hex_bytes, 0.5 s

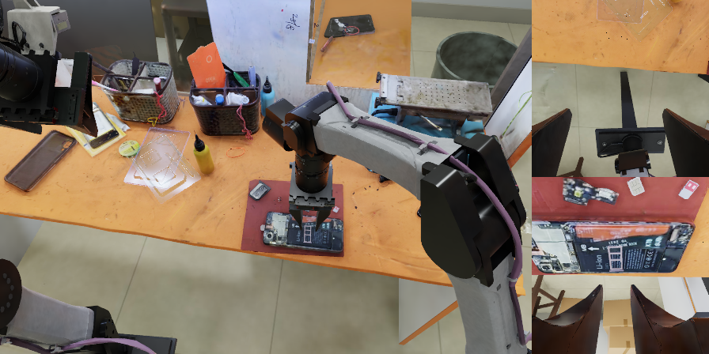R 55 653 332, 3 100 -4, 99 -3 -12, 26. L -319 406 376, 6 88 47, 99 -1 -11, 87. Camera 712, -4 83 56, 100 4 0

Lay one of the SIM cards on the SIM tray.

8FD8377E88127FAC5CB34800800800800800800000
